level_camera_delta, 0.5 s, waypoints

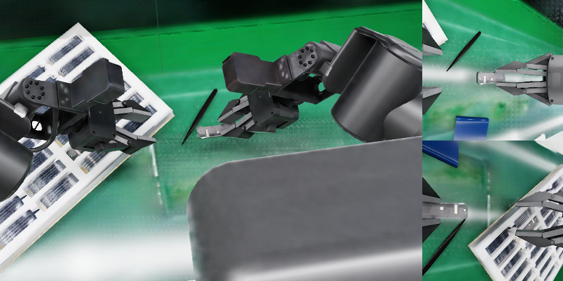R 32 796 327, -61 79 -11, -17 0 98, 18. L -109 778 313, 69 71 13, 19 0 -98, 39. Camera 881, 0 94 35, 100 0 0

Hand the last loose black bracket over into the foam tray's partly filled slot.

R467497498499507504482 L530503504500509500501
